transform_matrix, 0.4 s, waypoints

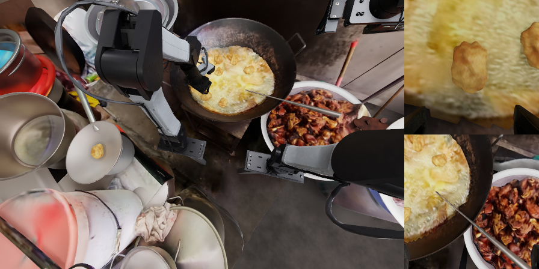R 304 -209 542, 50 6 -87, 12 -99 0, 98. L 306 177 240, 19 -11 -98, -45 -90 1, 70. Camera -84 4 798, 26 19 -95, 24 -96 -12
right matrix: 0.860 0.115 0.498 0.304 0.098 -0.993 0.060 -0.209 0.501 -0.003 -0.865 0.542; gripper: 0.098
left matrix: 0.875 -0.445 0.189 0.306 -0.432 -0.895 -0.109 0.177 0.218 0.014 -0.976 0.240; gripper: 0.070

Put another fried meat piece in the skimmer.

left matrix: 0.871 -0.457 0.181 0.310 -0.451 -0.889 -0.077 0.172 0.196 -0.015 -0.980 0.227; gripper: 0.071
